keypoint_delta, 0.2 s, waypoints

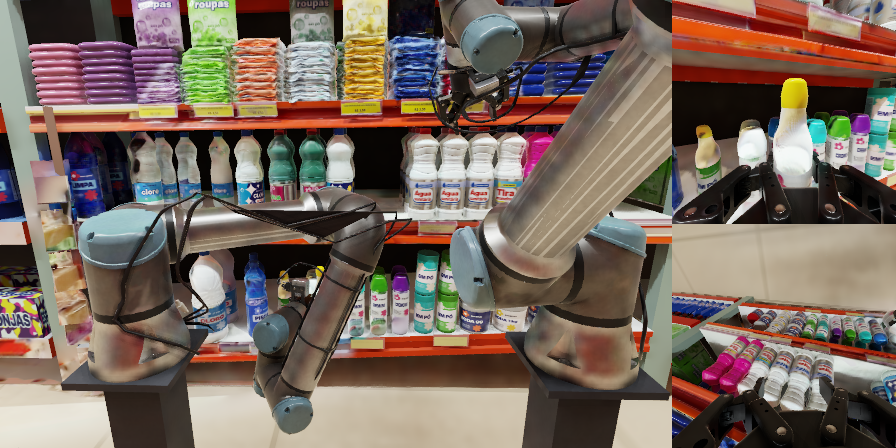R 303 7 877, 33 73 61, -93 34 9, 76. L -43 492 1045, 37 15 92, 93 -1 -37, 48. Camera 866, 0 25 97, 100 2 0

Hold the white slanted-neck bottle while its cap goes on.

R500500500496501501504498500 L428519511393500540461499494
